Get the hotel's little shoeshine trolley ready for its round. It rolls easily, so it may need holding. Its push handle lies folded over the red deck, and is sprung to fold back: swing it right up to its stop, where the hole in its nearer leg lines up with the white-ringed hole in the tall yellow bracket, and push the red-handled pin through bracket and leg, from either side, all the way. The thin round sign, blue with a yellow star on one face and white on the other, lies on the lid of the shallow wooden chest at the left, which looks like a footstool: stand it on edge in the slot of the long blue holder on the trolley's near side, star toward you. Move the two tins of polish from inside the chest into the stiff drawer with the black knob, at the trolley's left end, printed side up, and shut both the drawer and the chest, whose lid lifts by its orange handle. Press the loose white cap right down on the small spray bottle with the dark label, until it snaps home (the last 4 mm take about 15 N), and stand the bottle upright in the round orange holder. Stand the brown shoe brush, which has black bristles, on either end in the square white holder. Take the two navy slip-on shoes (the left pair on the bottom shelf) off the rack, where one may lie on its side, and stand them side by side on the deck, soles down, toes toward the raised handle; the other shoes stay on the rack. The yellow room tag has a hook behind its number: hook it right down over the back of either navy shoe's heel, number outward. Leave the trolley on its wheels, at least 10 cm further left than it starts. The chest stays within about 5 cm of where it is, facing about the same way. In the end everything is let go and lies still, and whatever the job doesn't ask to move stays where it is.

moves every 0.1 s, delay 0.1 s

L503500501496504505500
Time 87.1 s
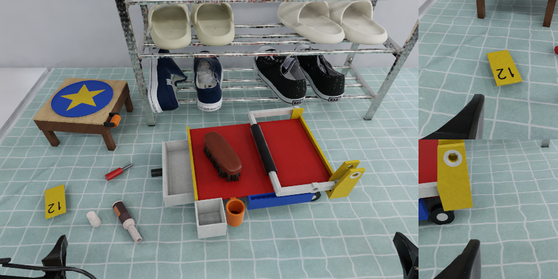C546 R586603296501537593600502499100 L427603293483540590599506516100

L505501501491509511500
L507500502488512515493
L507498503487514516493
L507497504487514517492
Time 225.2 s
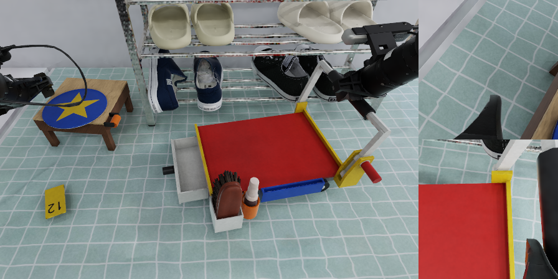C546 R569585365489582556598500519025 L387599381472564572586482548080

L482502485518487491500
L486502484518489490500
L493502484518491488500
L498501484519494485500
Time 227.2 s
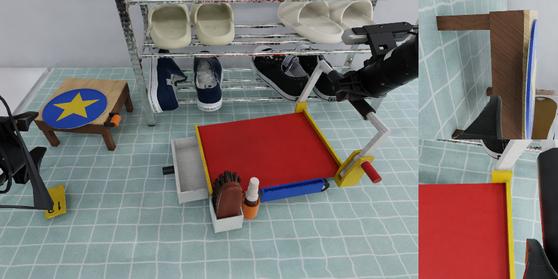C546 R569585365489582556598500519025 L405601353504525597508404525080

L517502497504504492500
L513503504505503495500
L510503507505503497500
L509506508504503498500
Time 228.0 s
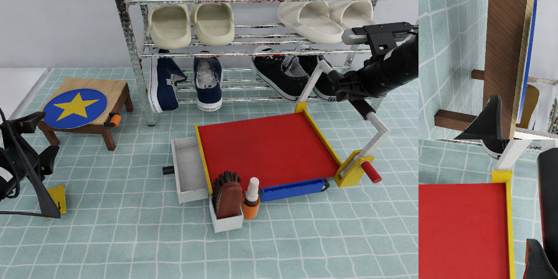C546 R569585365489582556598500519025 L409601355508518598501402518080

L504502508503501501500
L504502505
L504501503
L504502502
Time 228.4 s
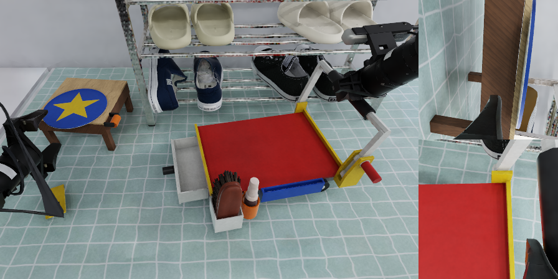C546 R569585365489582556598500519025 L409601357508516598501401516080

L504502501
L504502501
L504502501
L504502501
L504502501
L503502501
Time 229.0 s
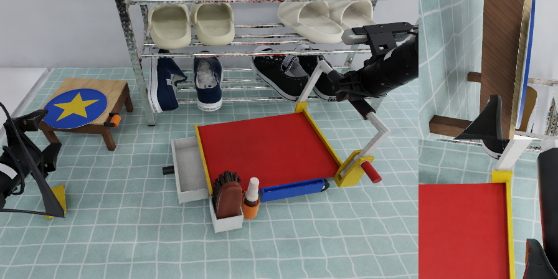C546 R569585365489582556598500519025 L410601357508516598501401515080

L502502501
hold
hold
hold
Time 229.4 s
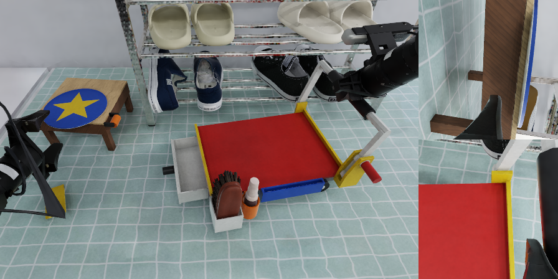C546 R569585365489582556598500519025 L410602357509515598501401515080

hold
L503499510
L504499517501501500500
L503500519
L501503516
L500504513
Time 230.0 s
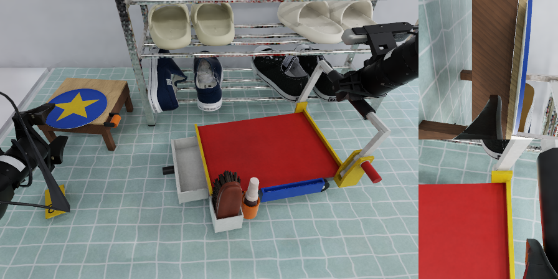C546 R569585365489582556598500519025 L412601363511513599502401513080

L499505511499499500500
L499505510
L499504507
L499503507
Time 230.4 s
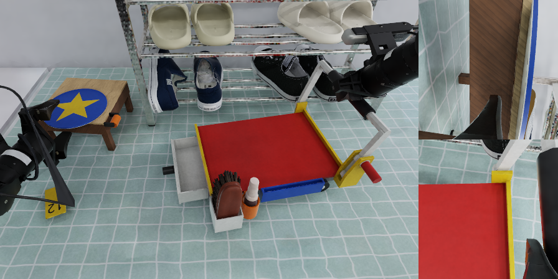C546 R569585365489582556598500519025 L412601366511512599502401512080

L499504507
L498505506
L498504504
L498504503
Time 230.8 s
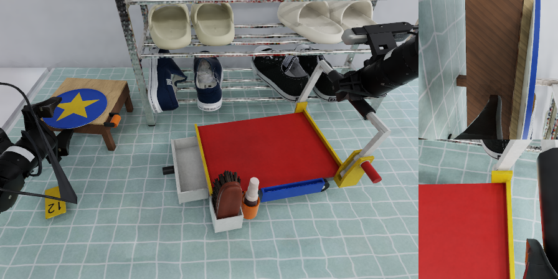C546 R569585365489582556598500519025 L412601368511512599502401512080

L498503501
L498504500
L498504500498499500460
L498503500498499500460
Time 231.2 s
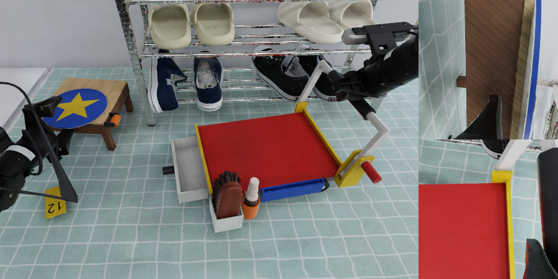C546 R569585365489582556598500519025 L412602369511512599502401512065

L498503500498499500460
L498503500498499500460
L499502500499500500468
L499501500499500500487
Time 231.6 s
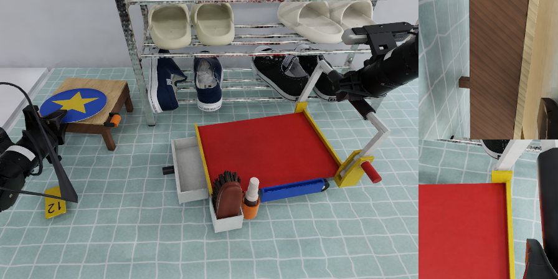C546 R569585365489582556598500519025 L412602369510513599503401513004

hold
hold
hold
hold
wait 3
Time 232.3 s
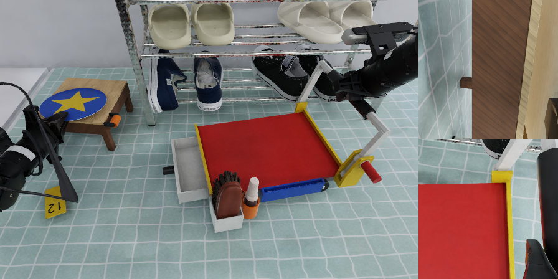C546 R569585365489582556598500519025 L412602369510514599502401513004

L499486499
L500473499
L502461500500499503498
L504454502501499507498
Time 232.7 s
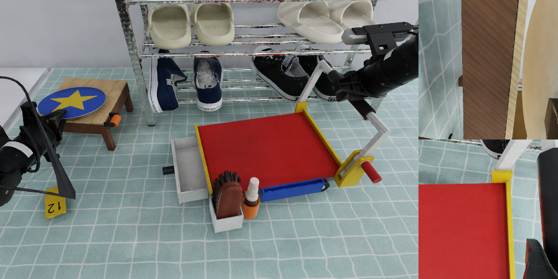C546 R569585365489582556598500519025 L412597369510516598503401516004

L507459503501497513498
L512466503500497518498
L516471501499497522498
L516472499498497523498
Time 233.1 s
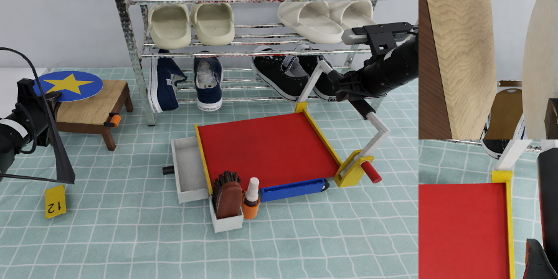C546 R569585365489582556598500519025 L415587369504520598520404518004

L519471495498498523498
L522471493497499523498
L528472488495502523498
L531473485494504522498
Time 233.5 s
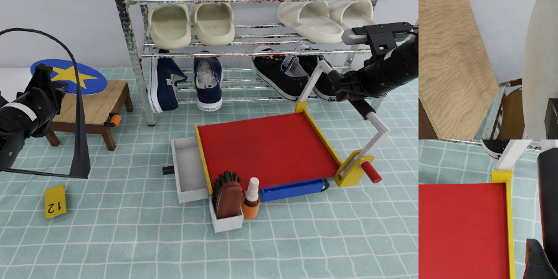C546 R569585365489582556598500519025 L422579367498526597545414524004

L523480488496503515498
L524483486496505512498
L528484483495507512498
L527485484496507511498
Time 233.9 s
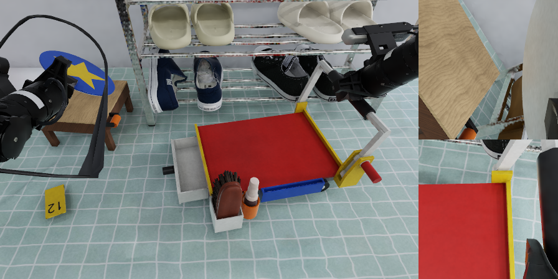C546 R569585365489582556598500519025 L432574361500534594562426527004

L529485482496509511498
L532486479496510510498
L530487480496510509498
L531487478497512509498
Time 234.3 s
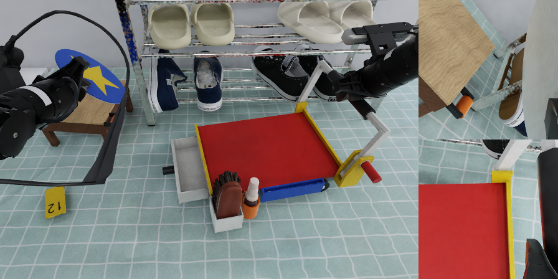C546 R569585365489582556598500519025 L441571355505540591570434526004

L533487476497514510498
L531488477497514508498
L532488478497516507498
L535488477497517507498
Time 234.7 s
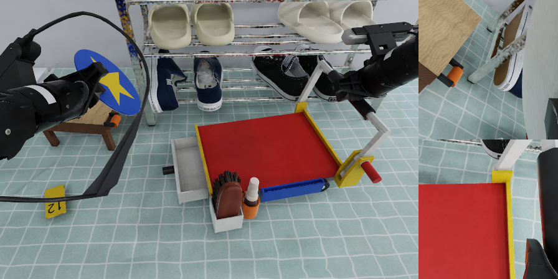C546 R569585365489582556598500519025 L450569347514547587581443518004

L529489482498514506498
L531488488499515507498
L534486493499517508498
L540484494499520510498
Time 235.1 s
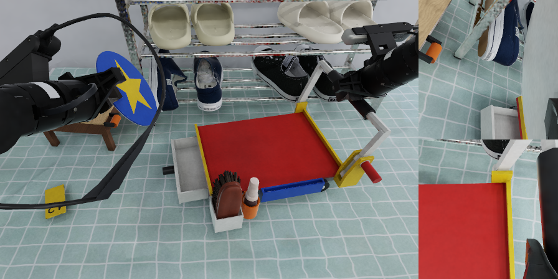C546 R569585365489582556598500519025 L461566342525552582587451504004

L542486495498521511498
L541489494498522511498
L541491492498522510498
L541490490499523509498
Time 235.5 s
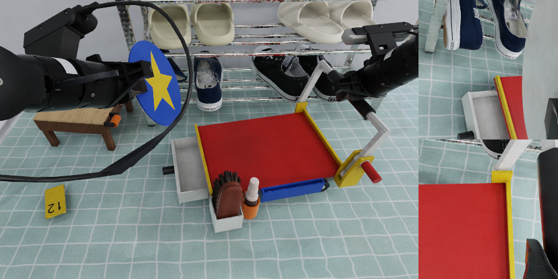C546 R569585365489582556598500519025 L474561340537558573591462483004

L541490488500523509498
L540489486500523508498
L540489484500523508498
L538490482501523507498
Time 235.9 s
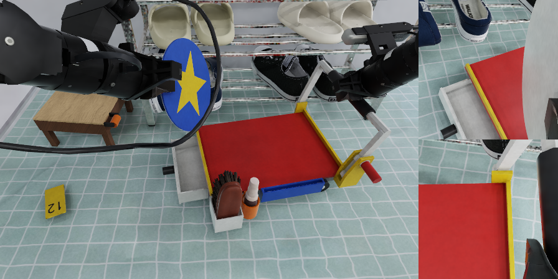C546 R569585365489582556598500519025 L486558336548563561587471460004

L537490481501523507498
L536490479502523506498
L536489478502524506498
L535489477503524505498
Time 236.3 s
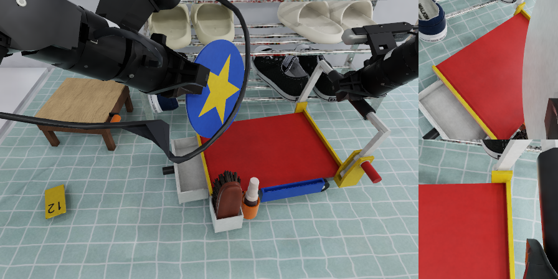C546 R569585365489582556598500519025 L497554329557566549576480439004

L535490476503524504498
L539494477502523503498
L543497479502522503498
L536499484501517501498
